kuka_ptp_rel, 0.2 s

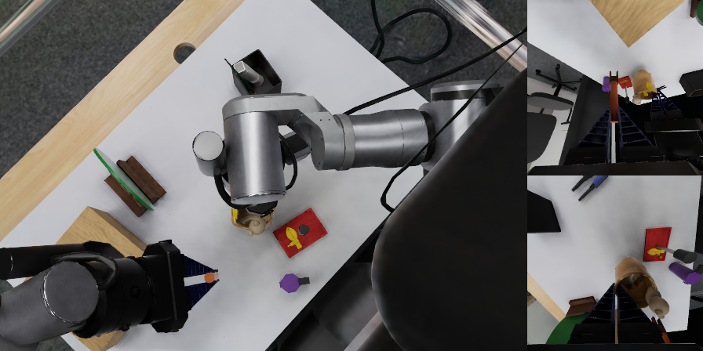R joints -28 -6 40 -91 -17 96 65, 278 -9 102, 1 0 -100, -96 27 -1, 6. L joints -66 65 -92 -99 119 50 11, 222 134 178, -33 -43 -84, 78 -62 0, 15. Camera 176 60 995, 11 -12 -99, -74 -68 0

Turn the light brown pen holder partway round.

R: PTP_REL {A1 -0.29, A2 1.41, A3 0.54, A4 1.43, A5 1.70, A6 -0.80, A7 11.88}
R: GRIP(0.0)
L: GRIP(0.0)
